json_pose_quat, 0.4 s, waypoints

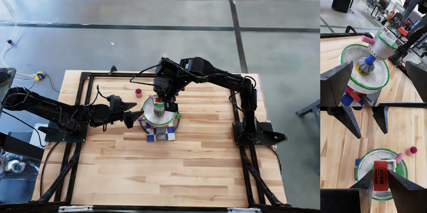R 65 2 290, -6 49 -87, 100 8 -2, 19. L 44 105 234, 42 -87 -24, -69 -49 53, 79. Camera -314 6 1024, 42 0 -91, 1 -100 1
{"right": {"position": [0.065, 0.002, 0.290], "rotation": [0.193, -0.659, -0.708, -0.165], "gripper": 0.019}, "left": {"position": [0.044, 0.105, 0.234], "rotation": [0.462, 0.760, -0.210, 0.406], "gripper": 0.079}}

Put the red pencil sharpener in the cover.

{"right": {"position": [0.075, 0.002, 0.290], "rotation": [0.193, -0.658, -0.709, -0.165], "gripper": 0.000}, "left": {"rotation": [0.462, 0.762, -0.205, 0.404], "gripper": 0.080}}
